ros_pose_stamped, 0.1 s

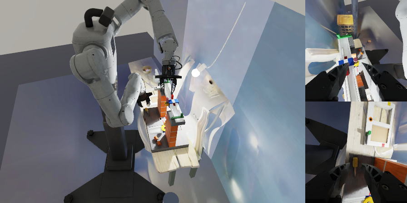R 211 86 91, 19 17 -97, 92 33 23, 34. L 354 -57 338, -2 -50 -87, -100 4 -1, 34. Camera 272 -894 1058, -1 73 -69, 100 1 0
right_pose: {position: {x: 0.2109, y: 0.0865, z: 0.0912}, orientation: {x: 0.567, y: 0.814, z: 0.124, w: 0.028}}
right_gripper: {position: 0.0336}
left_pose: {position: {x: 0.3538, y: -0.0570, z: 0.3375}, orientation: {x: 0.669, y: -0.697, z: 0.182, w: 0.185}}
left_gripper: {position: 0.0340}

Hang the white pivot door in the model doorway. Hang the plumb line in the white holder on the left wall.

right_pose: {position: {x: 0.2134, y: 0.0893, z: 0.0659}, orientation: {x: 0.570, y: 0.813, z: 0.122, w: 0.019}}
right_gripper: {position: 0.0324}
left_pose: {position: {x: 0.3529, y: -0.0672, z: 0.3172}, orientation: {x: 0.668, y: -0.698, z: 0.178, w: 0.188}}
left_gripper: {position: 0.0348}
